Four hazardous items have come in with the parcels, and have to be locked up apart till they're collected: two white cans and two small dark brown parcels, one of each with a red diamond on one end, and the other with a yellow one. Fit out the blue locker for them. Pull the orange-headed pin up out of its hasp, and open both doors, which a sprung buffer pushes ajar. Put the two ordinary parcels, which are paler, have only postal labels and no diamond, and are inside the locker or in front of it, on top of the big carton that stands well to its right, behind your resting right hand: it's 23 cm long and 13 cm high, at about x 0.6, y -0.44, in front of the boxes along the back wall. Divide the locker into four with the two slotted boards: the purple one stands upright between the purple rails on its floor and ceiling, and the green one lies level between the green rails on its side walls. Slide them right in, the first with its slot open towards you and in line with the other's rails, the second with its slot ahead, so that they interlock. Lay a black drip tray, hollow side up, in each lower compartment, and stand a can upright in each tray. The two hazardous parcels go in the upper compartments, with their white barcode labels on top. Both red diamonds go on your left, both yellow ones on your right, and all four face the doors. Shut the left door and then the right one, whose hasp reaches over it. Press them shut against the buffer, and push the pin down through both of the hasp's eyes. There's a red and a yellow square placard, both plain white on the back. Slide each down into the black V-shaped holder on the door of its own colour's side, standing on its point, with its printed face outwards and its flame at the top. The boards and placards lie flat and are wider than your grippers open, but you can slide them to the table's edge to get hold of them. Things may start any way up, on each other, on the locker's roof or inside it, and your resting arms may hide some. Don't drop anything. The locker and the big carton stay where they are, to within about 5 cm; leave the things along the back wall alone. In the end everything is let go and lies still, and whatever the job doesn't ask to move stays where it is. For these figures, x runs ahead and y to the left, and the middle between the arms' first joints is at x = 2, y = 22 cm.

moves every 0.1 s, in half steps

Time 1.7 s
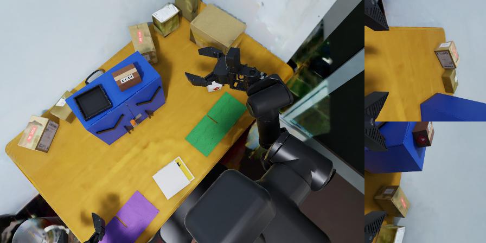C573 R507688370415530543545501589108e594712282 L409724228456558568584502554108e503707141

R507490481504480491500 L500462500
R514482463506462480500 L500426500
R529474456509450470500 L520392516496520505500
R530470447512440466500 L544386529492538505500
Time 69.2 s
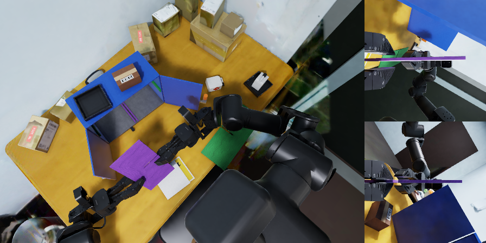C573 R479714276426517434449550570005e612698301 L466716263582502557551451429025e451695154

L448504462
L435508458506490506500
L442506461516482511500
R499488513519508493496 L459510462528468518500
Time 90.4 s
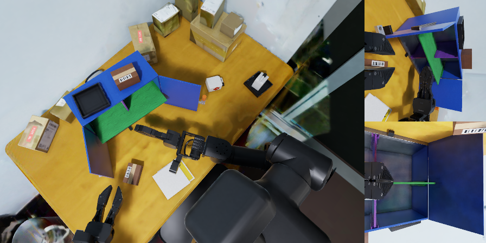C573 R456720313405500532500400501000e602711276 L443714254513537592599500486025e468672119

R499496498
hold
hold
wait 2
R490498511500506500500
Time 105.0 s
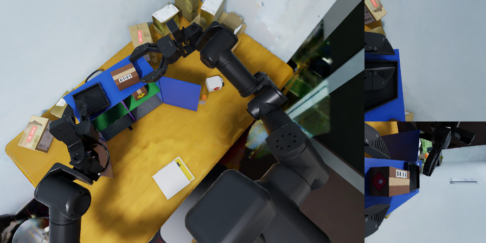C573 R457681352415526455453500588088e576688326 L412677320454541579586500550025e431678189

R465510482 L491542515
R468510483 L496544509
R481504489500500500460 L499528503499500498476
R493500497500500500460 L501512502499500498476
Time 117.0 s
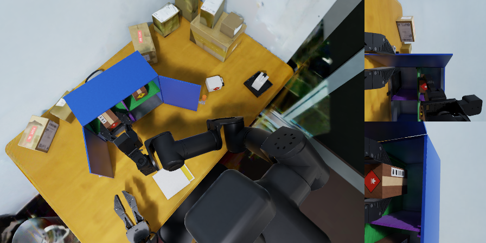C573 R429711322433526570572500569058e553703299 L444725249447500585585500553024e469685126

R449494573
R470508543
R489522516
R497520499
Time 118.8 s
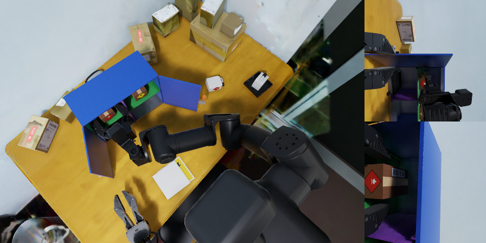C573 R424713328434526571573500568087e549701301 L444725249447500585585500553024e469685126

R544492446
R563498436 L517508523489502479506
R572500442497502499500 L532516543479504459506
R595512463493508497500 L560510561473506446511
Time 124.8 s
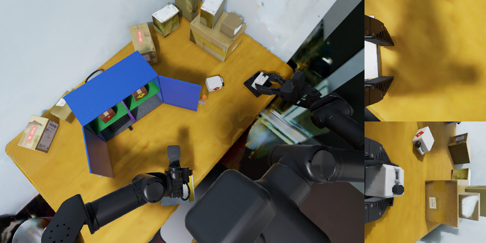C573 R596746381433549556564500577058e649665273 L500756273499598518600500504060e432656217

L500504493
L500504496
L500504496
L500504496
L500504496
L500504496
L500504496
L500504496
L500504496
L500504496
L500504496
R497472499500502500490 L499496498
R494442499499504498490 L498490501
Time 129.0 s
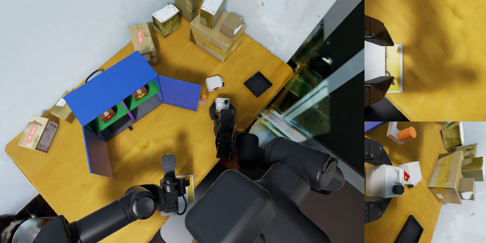C573 R549739347505550586600500494058e624700263 L497744262499599517600500506060e427652205

R499496503
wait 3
R501514502
R502530499
R501542494
R500544493497498499490e490504473
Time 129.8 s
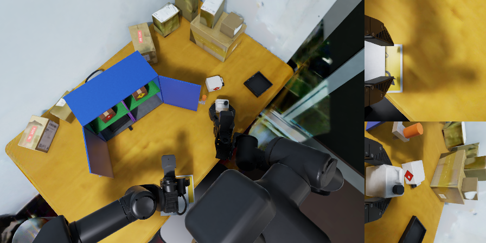C573 R549744348504550587600500495058e624700262 L497744262499599517600500506060e427652205

R500526496e493504478
R505512497
R503502501500502500531
R502502499500500500531
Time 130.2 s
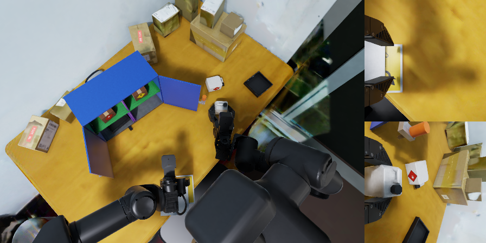C573 R549746347504550586600500495067e623700260 L497744262499599517600500506060e427652205

R502502499500500500527
R502504499498500501512
R501504497
R501504497
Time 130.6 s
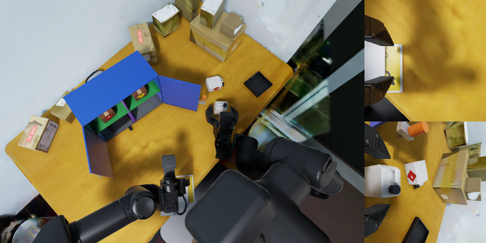C573 R549746348504550586600501495087e623700259 L497744262499599517600500506060e426652204

R501504497
R501504497
R501506497
R501506497
R501504497
R501504497
R501504497
R501504497
R501504497
R501504497
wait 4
R497486473 L474494512517490496500
R498470449 L450486525533478493500
R504450455499490506493 L436484522542468495500
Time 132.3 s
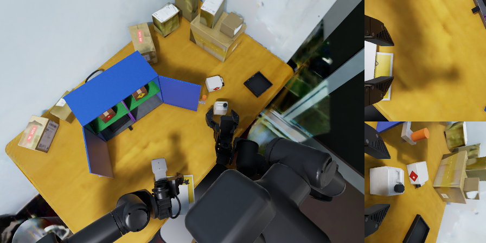C573 R549742342503551586600501496087e626697258 L489741267498594535599496516060e424654192

R513440473498482511493 L434480523548466498500
R539428513501472513483e601392507 L441482512550466501500
R556426540506464513486e613352518 L444484502548468505500e524562390
R585442567509468504481 L451490491546470509500e534564407
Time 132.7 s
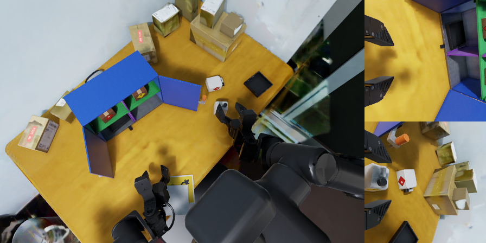C573 R555729345479549585598513517070e643677259 L474734273482572567593490536060e427663169

R595466579511470498487 L449492490546470513500
R605488587512474492483 L450498477546474516500
R612504587512478490488 L446500471543476520500
R614516582511480491485e509456485 L438502454543478527500
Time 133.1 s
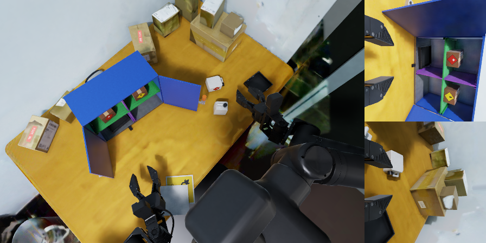C573 R573727361462543582592510538052e652655262 L461728270459539583586488549060e433674159

R617524575511480491490e502484485 L433498448546482532500
R621530570509482492485 L432502423536488534500e536532456
R618536567507482493489 L429498408528492537500e534514445
R613540566505478492484 L441500412516494528500
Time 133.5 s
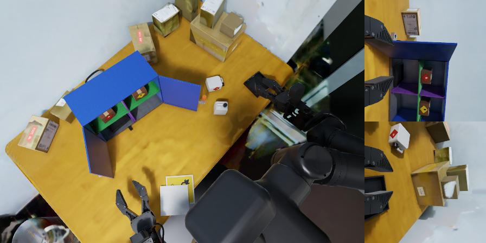C573 R595734374450541577585504553037e652654263 L448725255447504585585495553060e439679152

R608542566505476492489 L460504430503500519500
R587534558503480493489e490546537 L484500463499502510500
R567530550501486494494e487544532 L494504487
R532512532501494497500 L504504500
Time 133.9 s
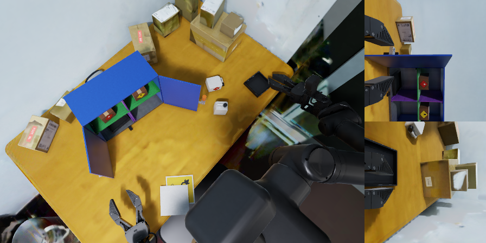C573 R611741383442542570577501564025e651661270 L444725249447500585585500553060e440676148

R511500517 L504504500e507506493
R498498504 L504504500e507506493
L501504497
hold
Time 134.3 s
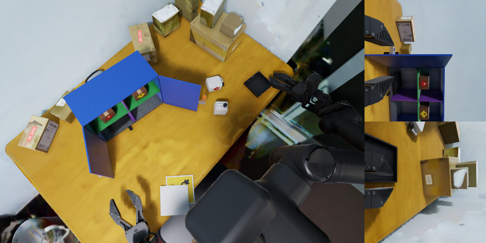C573 R611741384442542570577500564025e651662271 L444725249448500585585500552060e440677147

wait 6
R494506506
R490514511
R485526514
R484534515
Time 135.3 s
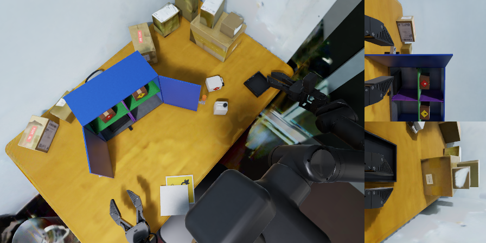C573 R609744386442542570577500563025e649665273 L444725249448500585585500552060e440677147

R487540513
R491540508
R495524503500500500475
R496508500500498500475
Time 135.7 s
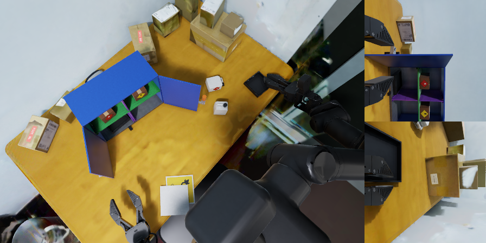C573 R608750388442542570577500563010e647670275 L444725249448500585585500552060e440677147

R497502499502498499483
hold
hold
R502502496
R502502496
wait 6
R498470497
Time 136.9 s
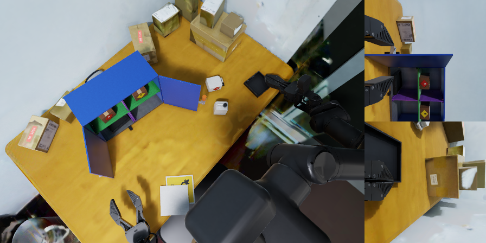C573 R608749388442542570577500564004e648669275 L444725249448500585585500552060e440677147

R494440494498500501497
R472430475496500509497
R451442453494498516497
R429448426490496521497
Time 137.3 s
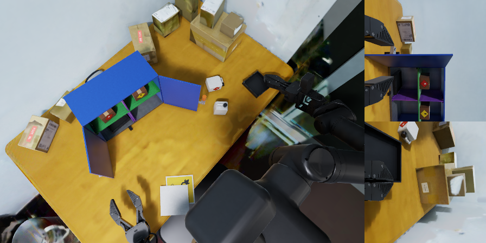C573 R601738380438541568576508564004e651660269 L444725249448500585585500552060e440677147

R416444416489496524497e507470434
R406446408487494525497e504472431
R405444411486492523497
R403448410487488520497
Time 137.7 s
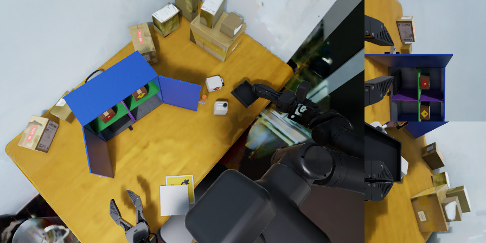C573 R582728362429536560570526566004e652653258 L444725249448500585585500552060e441677147

R403454410487488517497e498474456
R396464412485486514497e497482462 Le509504492
R392464412486484511497 Le508504490
R386470418487482509497
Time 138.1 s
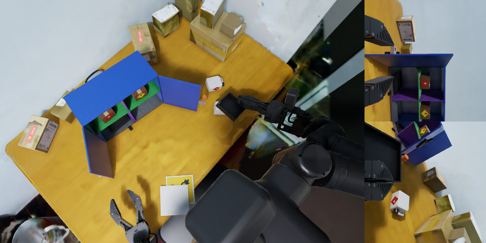C573 R561722344420535549560539570004e652649253 L444725249448500585585500552060e441677146

R383478420486482504497
R374488429488482500497e502522525
R368496435491482496497e500546540
R361504453493486497497
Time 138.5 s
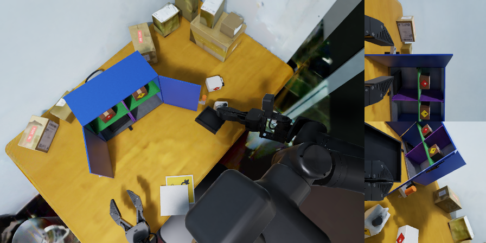C573 R538722331417542537554544572004e651654260 L444725249448500585585500552060e441677145

R357510465495488496497
R355522481500496493497
R353524492505504492497
R355530503511512491497e397662566
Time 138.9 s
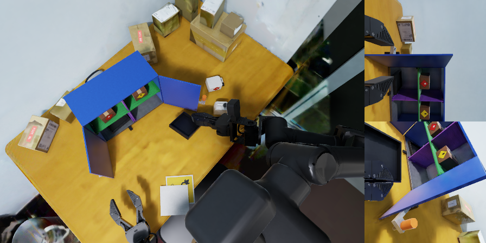C573 R512731328423550540560538571004e642678277 L444725249448500585585500552060e441677145

R358534512518518491497e367666530
R359540521530522488497
R364548525540526481497
R393540518539520482497
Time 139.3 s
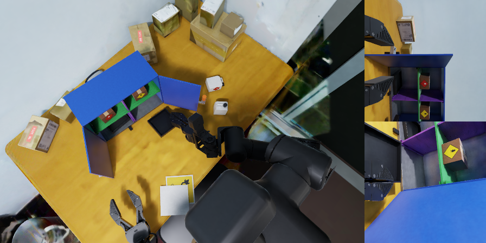C573 R489741334439547564576512564004e614705279 L444725249448500585585500552060e441677145

R421532510534512483497
R462516508520506490497
R483504499
R498494504
